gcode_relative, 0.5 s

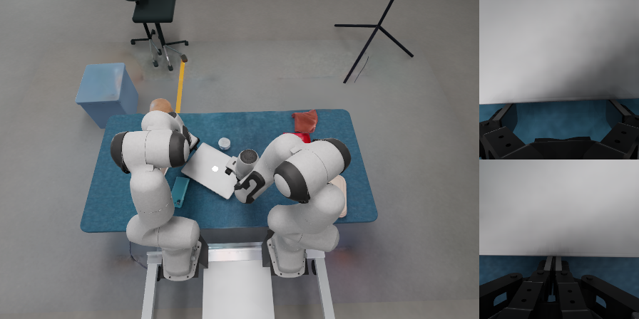R 295 -42 46, 5 7 -100, 83 -56 0, 1. L 473 235 32, -7 -13 -99, -84 54 -1, 85. Camera -189 -10 1253, 46 -2 -89, -3 -100 1

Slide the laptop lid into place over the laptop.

T1 G91 G1 X32.7 Y-47.4 Z-0.4 A-0.3 B-0.3 C15.3 S0.0
T2 G91 G1 X-34.6 Y-15.9 Z0.6 A0.0 B0.4 C14.9 S84.9
